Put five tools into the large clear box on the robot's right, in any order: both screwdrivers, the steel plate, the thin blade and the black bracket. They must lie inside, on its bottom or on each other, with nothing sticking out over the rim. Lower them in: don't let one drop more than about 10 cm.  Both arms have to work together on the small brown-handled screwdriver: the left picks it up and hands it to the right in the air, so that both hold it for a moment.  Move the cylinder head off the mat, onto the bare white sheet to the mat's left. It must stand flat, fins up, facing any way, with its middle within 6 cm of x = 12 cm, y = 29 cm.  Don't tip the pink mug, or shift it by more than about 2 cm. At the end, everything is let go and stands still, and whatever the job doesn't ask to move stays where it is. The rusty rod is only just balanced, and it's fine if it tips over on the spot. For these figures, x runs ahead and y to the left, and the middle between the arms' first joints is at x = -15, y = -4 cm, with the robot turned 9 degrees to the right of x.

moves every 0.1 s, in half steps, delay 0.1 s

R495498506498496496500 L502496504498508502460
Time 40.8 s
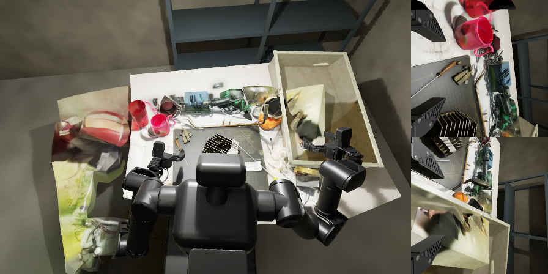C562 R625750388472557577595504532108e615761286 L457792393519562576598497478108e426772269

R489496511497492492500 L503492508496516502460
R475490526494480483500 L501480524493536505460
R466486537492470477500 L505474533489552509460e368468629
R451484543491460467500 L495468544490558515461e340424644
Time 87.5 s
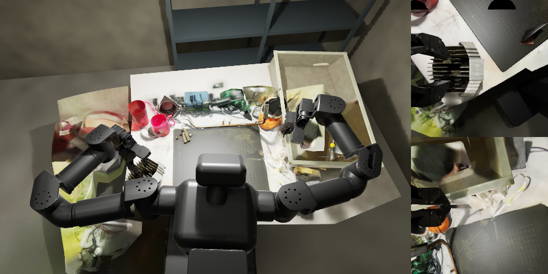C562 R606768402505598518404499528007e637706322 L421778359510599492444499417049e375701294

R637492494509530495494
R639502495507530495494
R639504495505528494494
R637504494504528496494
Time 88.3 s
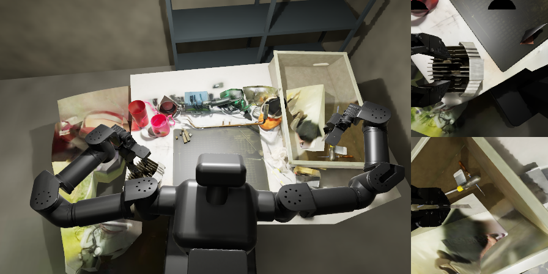C562 R662768401521595523423501563007e641704312 L421778359510599492444499417049e375701294

R625542493510532497494e496518516
R606566489508532497494
R594578490510532499494
R573592490510530499494
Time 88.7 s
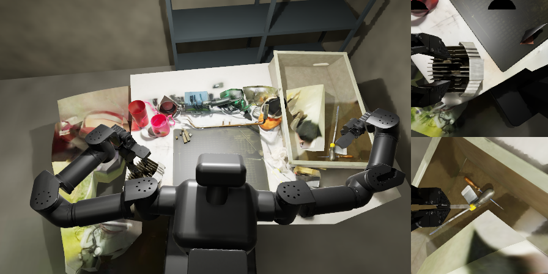C562 R686777400528592526439497579007e640706314 L421778359510599492444499417049e375701294

R568602483510530499494
R550606481508526499494
R542604480508524499494
R526588487506518499494
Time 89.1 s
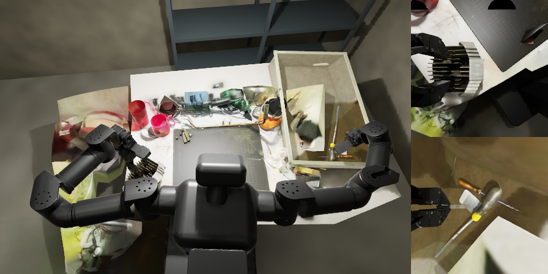C562 R699795400534589529456488589007e640711313 L421778359510599492444499417049e375701294

R522574484504514498494
R513548491504510500520
R509532489500506500520
R506514497500504500517
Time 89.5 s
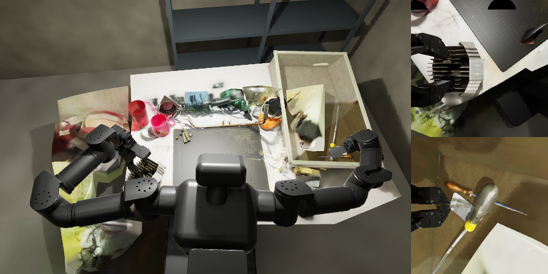C562 R702807398537588529464485592014e639715314 L421778359510599492444499417049e375701294

R504506498500502500507
hold
hold
hold
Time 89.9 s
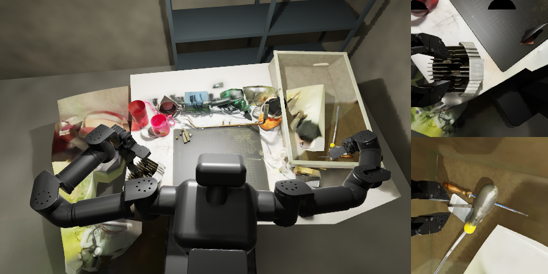C562 R703809398537588529465485592025e639716314 L421778359510599492444499417049e375701294

hold
R498488502
R494476503498500498500
R489440509
R482414516496498498500
R472386521496498498500
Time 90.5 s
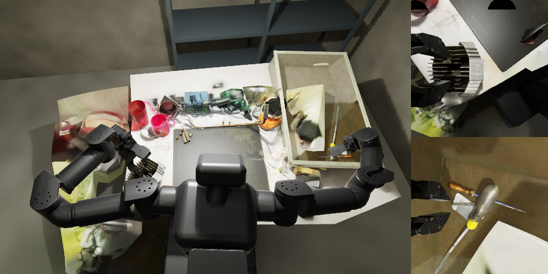C562 R701801398538589526465488593026e640713312 L421778359510599492444499417049e375701294

R457374528496498498500
R439376528498494498500
R423384528500490498500
R403406522502488500540
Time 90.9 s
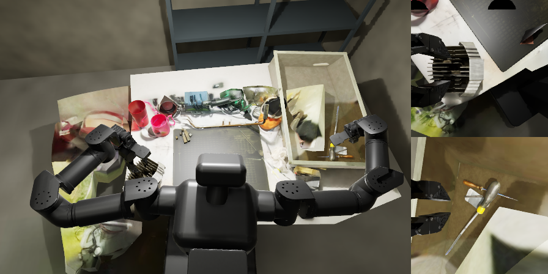C562 R691779401539589523463492593026e641707308 L421778359510599492444499417049e375701294

R389424519502488500540
R378452511502486500536
R370468510504484502518
R367486502504482502508
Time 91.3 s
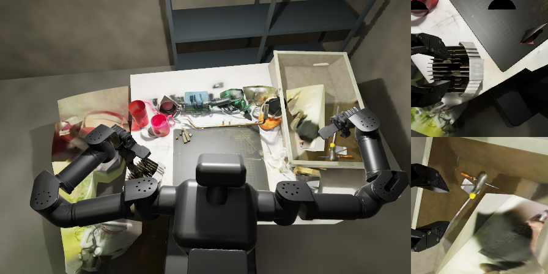C562 R668765405536589528455490589065e642702302 L421778359510599492444499417049e375701294

R365496500504482502500
R363500498504482504500
R363502498504482504500
R365502500504484502500
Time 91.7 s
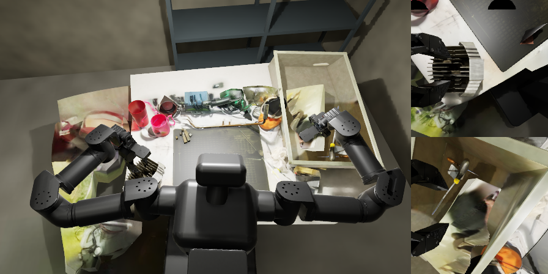C562 R641764406530589535445486583070e643701299 L421778359510599492444499417049e375701294

R365500500504484502500
R361500501504482504500
R363500502504482504500
R361500501504480504500
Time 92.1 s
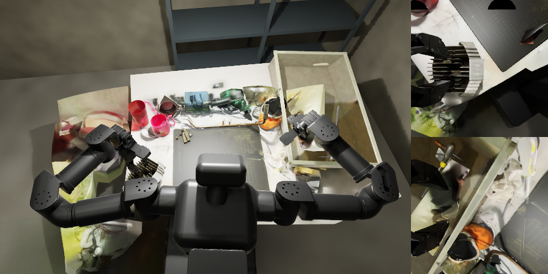C562 R614764406524588540437482576070e642703303 L421778359510599492444499417049e375701294

R361500503504480502500
R364508516502480500500e476576580
R365516526500478500500e460594594
R371534541496474498500
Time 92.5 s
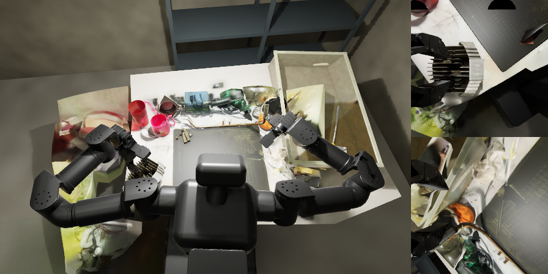C562 R587764409518587545428481566070e638713317 L421778359510599492444499417049e375701294

R381538558497472492500
R399544578495470487500
R414548590494470483500
R431552599494472479500
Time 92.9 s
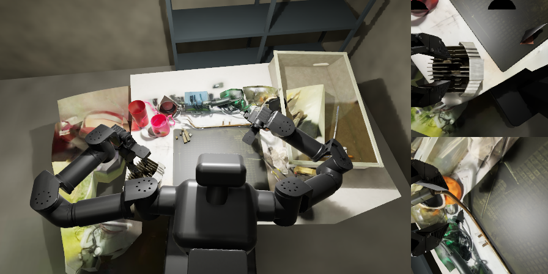C562 R565773422515588546414488550070e624727338 L421778359510599492444499417049e375701294

R435554602494470477500e408488593
R460566596494476483500e418482574
R484570591493482487500
R523588573492492495500
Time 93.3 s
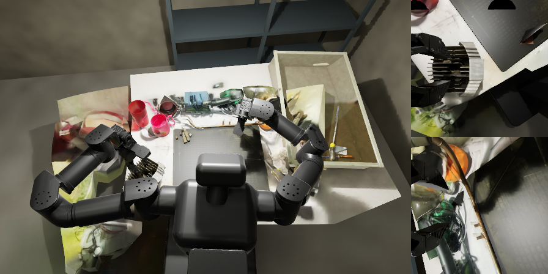C562 R554786441517587545405501533070e607727354 L421778359510599492444499417049e375701294

R542596559492498501500
R560596542492504503500
R557584534493504505500
R543568527496504504500
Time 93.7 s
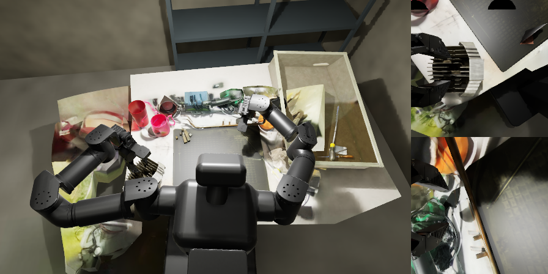C562 R561805453514590542405500530070e598727359 L421778359510599492444499417049e375701294

R532558523
R510538517
R507524511
R503508506
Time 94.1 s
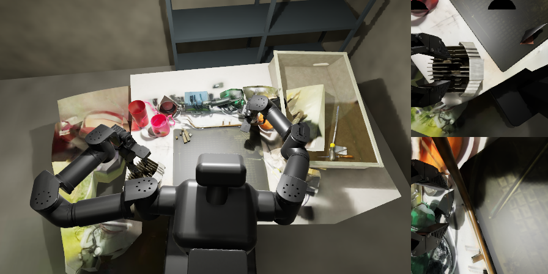C562 R566815457513591540405500532070e593728361 L421778359510599492444499417049e375701294

hold
hold
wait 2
R506502499502512500500
R513506495502524500500
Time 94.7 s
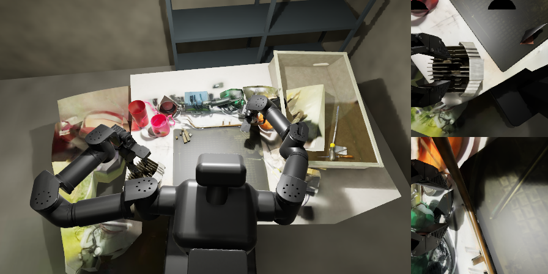C562 R567815458515590540406500534070e592729362 L421778359510599492444499417049e375701294

R509514495500516502500
R502518498
R502512502
R500510500
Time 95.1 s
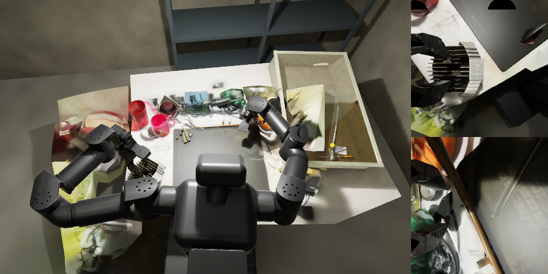C562 R569817458517590539409499542070e592731361 L421778359510599492444499417049e375701294

R502508500
R500506502
hold
hold
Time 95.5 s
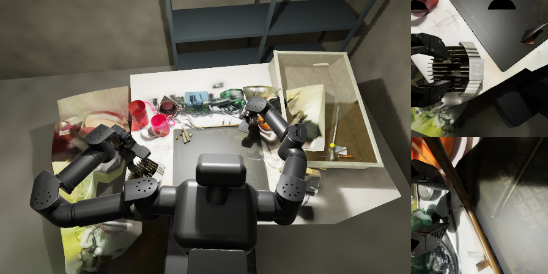C562 R569818459517590539409499542071e590731361 L421778359510599492444499417049e375701294

hold
hold
R500502498498500500492
R500500498498500500492
R500498498500500500485
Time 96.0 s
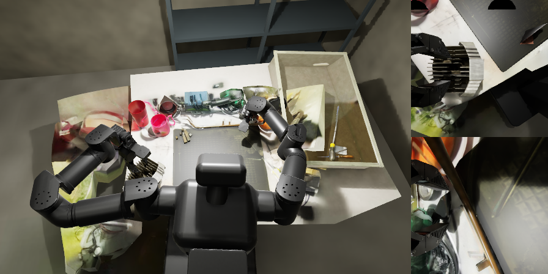C562 R569818459518590539409500542068e590730361 L421778359510599492444499417049e375701294

R500500498500500500488
R500502498500500500465
R500502498500500500467
R500502498500500500467
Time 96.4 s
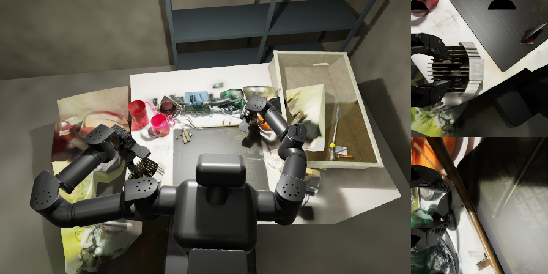C562 R569818459518590539409500541061e590730361 L421778359510599492444499417049e375701294

R500502498500500500467
hold
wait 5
R499500494
R495498487
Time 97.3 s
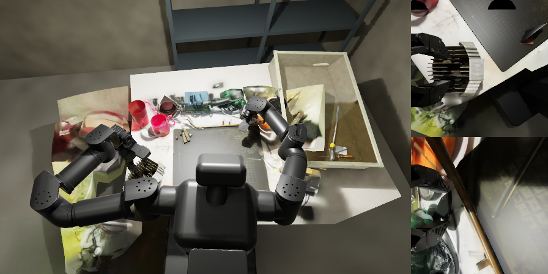C562 R569818458518590539409500541061e591731361 L421778359510599492444499417049e375701294

R490498479
R489498473
R494498483502498500514
R498498496502498500511
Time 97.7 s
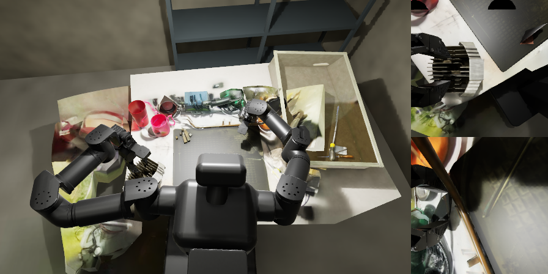C562 R567818454518590539409500541061e595732359 L421778359510599492444499417049e375701294

R500496504500490500509
R499496510500480500500
R505492515500476500500
R503492514500476500500
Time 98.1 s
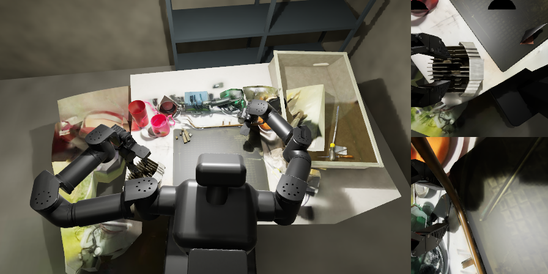C562 R566818454513590541405499531071e596731359 L421778359510599492444499417049e375701294

R503492510500486498500
R501492506
R500494502
R500496502
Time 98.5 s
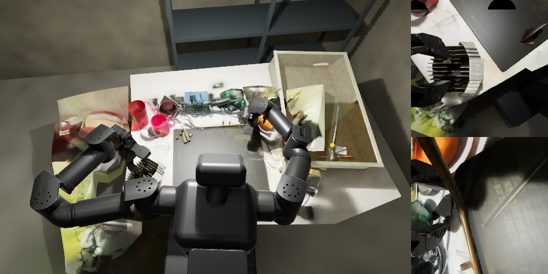C562 R567818456510590542403500523071e595729360 L421778359510599492444499417049e375701294

R500496502
R500496502
R500496502
R502496502
R500496502
R500496502
R500496502
R500496502
R500496502
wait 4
R502502504
R501504506
R502506504
R502506502
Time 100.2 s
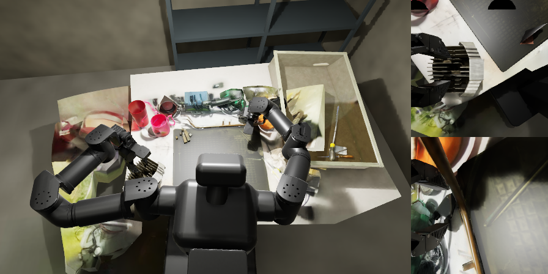C562 R567817456510590542403500523071e594728361 L421778359510599492444499417049e375701294

R502506500
R500506500
R500504498500500500492
R500502496500500500492
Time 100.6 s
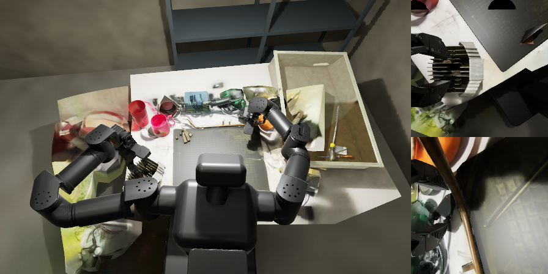C562 R567818457510590542403500523070e594728361 L421778359510599492444499417049e375701294

R500500496500500500484
R500500498500502500488
R500502500500502500464
R500504498500500500469
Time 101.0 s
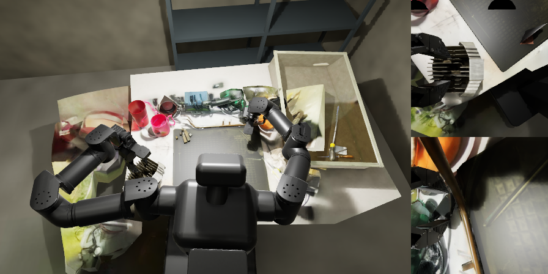C562 R567817456510590542403500523056e594728361 L421778359510599492444499417049e375701294

R500504498500500500471
R502504498500500500471
R502504500500500500471
R502504500
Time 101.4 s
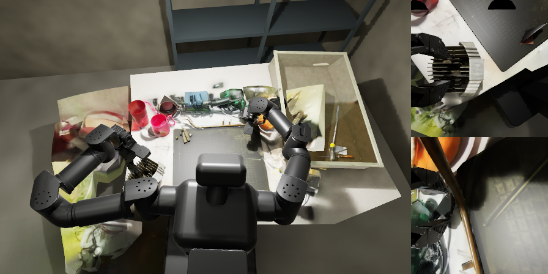C562 R567817456510590542403500523055e595728360 L421778359510599492444499417049e375701294

R502504498
R502504498
R502504498
R502504498
R502504498
R502504498
R502504498
R502504498
R502504498
R499490492
R496476483
R483452486502498500490
R473436489
R454410499500496500490
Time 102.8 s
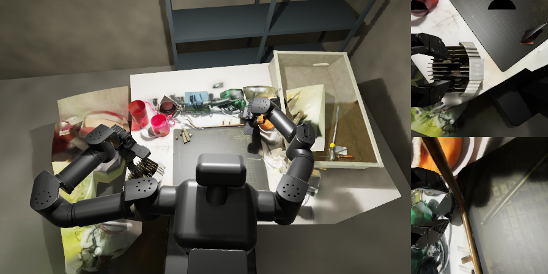C562 R565812453511590541403501523055e598727359 L421778359510599492444499417049e375701294

R439390510500496498490
R439380502504500500490
R452384483504502504490
R489400451505512511490
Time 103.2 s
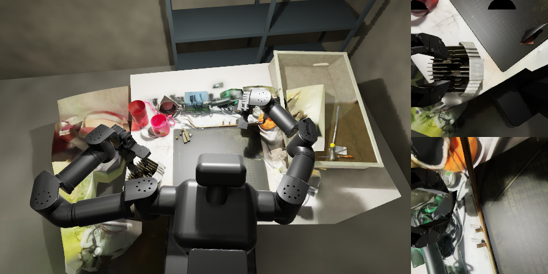C562 R555793451512591541403502523055e600723360 L421778359510599492444499417049e375701294

R512408427506522515490
R535428399504526519490
R538432391506526521490
R548434388506528519490
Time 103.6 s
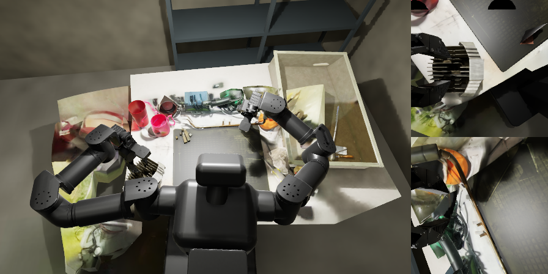C562 R559775435508590542408491538055e615723349 L421778359510599492444499417049e375701294

R548434388506528519490
R567440398505528515490
R584446406505528513490
R608458431503528508490
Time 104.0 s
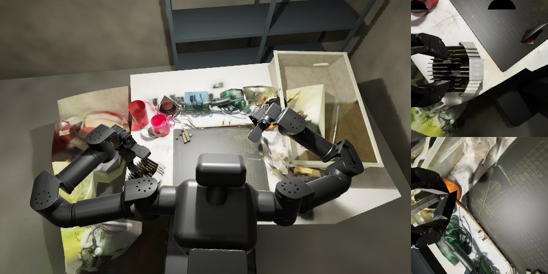C562 R571763413506590543420478556055e633718328 L421778359510599492444499417049e375701294

R624468449502526502490
R635484474500522498490
R640494491501518494490
R644504503499518492490
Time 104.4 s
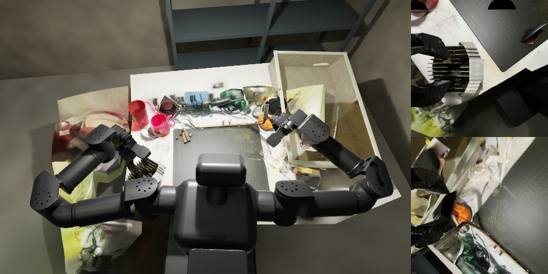C562 R595758404511590543431476568055e642705307 L421778359510599492444499417049e375701294

R644508509497516492490
R642510511497516492490
R641508513497516492490
R640510511497514492490
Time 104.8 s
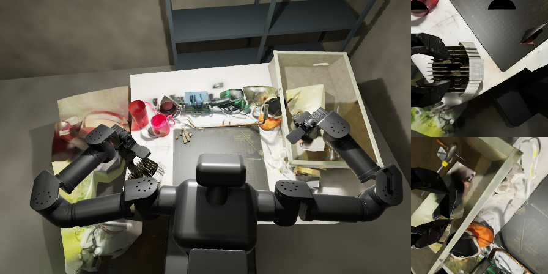C562 R624760406521590539437482576055e642700299 L421778359510599492444499417049e375701294

R639510513497514492490
R640510511497516494490
R635510514499516494490e500510522
R635510514499516494490
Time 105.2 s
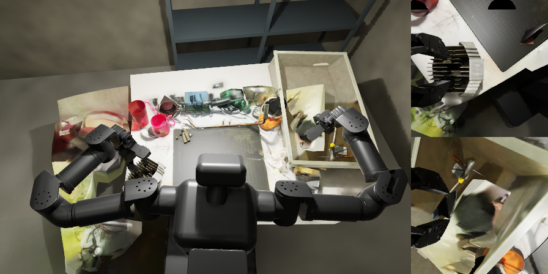C562 R652762408530589534444487582055e642701301 L421778359510599492444499417049e375701294

R633516512499514494490
R630532510502518496490
R624544507504520498490
R606562501506520501490
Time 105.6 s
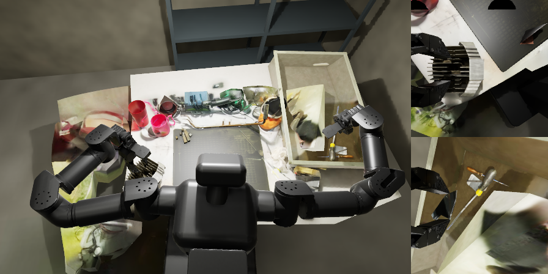C562 R680768409538587530453490588055e641706308 L421778359510599492444499417049e375701294

R589572499508520505490e488546537
R575590492508522505490e487548529
R557606490511522509490
R544606485509520509490
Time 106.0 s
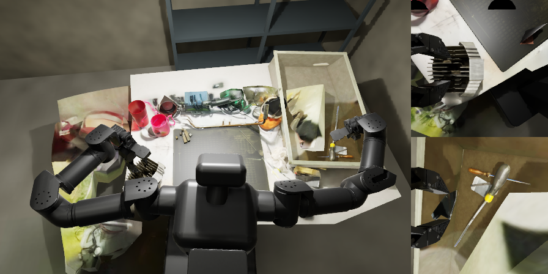C562 R698783409541586530467483593055e639714315 L421778359510599492444499417049e375701294

R534602481509520509490
R524586484509516507490
R518574486505512507490
R511548491504508504520
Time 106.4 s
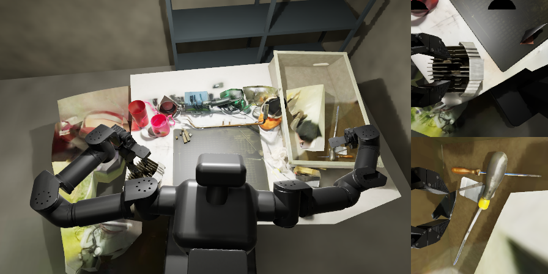C562 R705802406540586531479476595055e637721317 L421778359510599492444499417049e375701294

R504528500504506502520
R502510502504504500517
R498504502502502502507
hold
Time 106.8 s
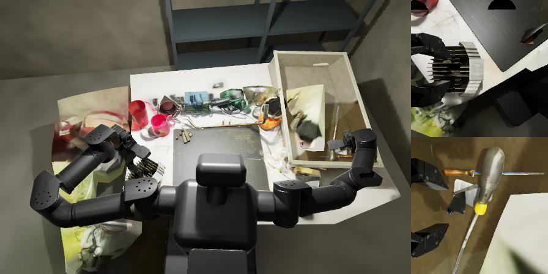C562 R706807405540586531483474595073e636724319 L421778359510599492444499417049e375701294

R500496504
R498498504
R498498504
R497498506
R497498506
R497498506
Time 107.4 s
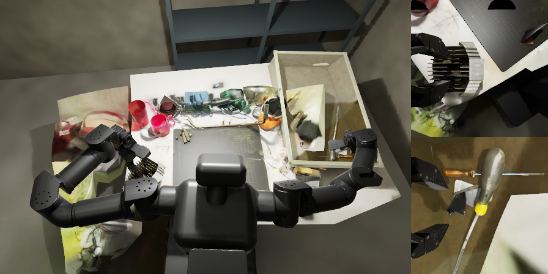C562 R707807405540586531484474595074e636724319 L421778359510599492444499417049e375701294

R498498504
R498498504
R496498504
R496498504
hold
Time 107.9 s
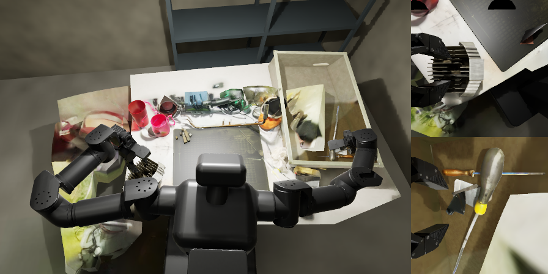C562 R706807405539587531483474595074e636724319 L421778359510599492444499417049e375701294

hold
R500498504
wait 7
R496490498
R494480495
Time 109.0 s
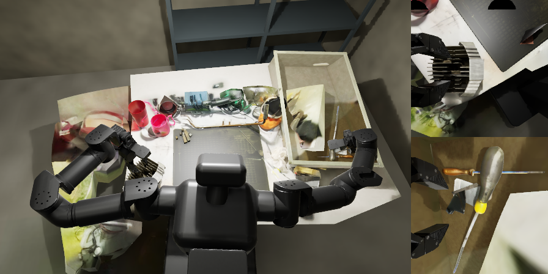C562 R706807406539586531484473595074e636723318 L421778359510599492444499417049e375701294

R491452489
R483432486
R478408482
R472398479
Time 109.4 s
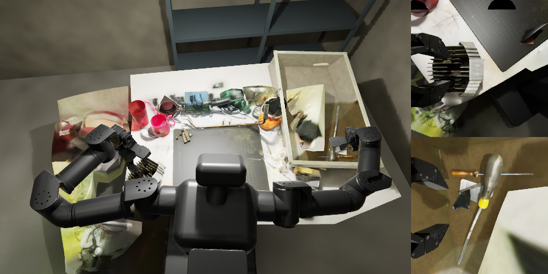C562 R703795405539587532484472595074e640716311 L421778359510599492444499417049e375701294

R476402477
R478414480
R482434482
R485446486
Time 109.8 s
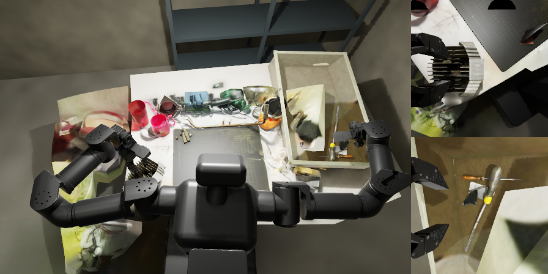C562 R697777401539586532484472595074e642701302 L421778359510599492444499417049e375701294

R489466491
R494476495
R498492498
hold
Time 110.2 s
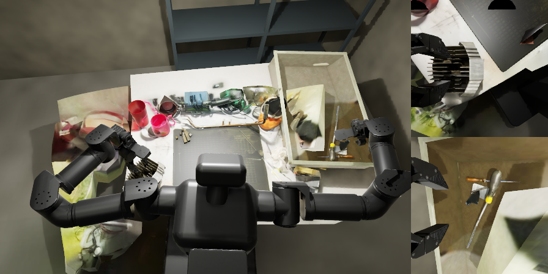C562 R695770400539586531483473595074e642695299 L421778359510599492444499417049e375701294

hold
hold
hold
hold
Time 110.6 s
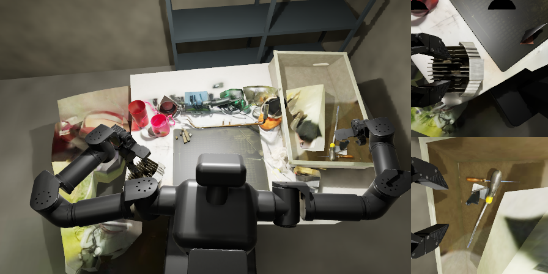C562 R695770400539586531483473595074e642695299 L421778359510599492444499417049e375701294

hold
hold
hold
hold
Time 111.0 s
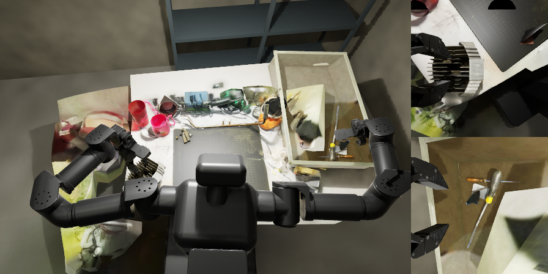C562 R695770400539586531483473595074e642695299 L421778359510599492444499417049e375701294

hold
hold
hold
hold
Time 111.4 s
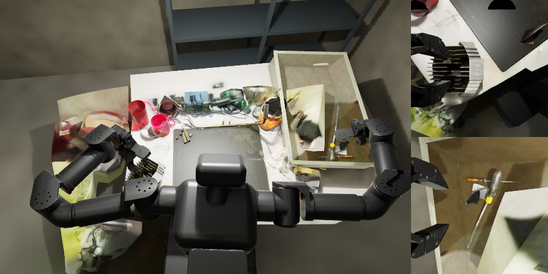C562 R695770400539586531483473595074e642695299 L421778359510599492444499417049e375701294

done
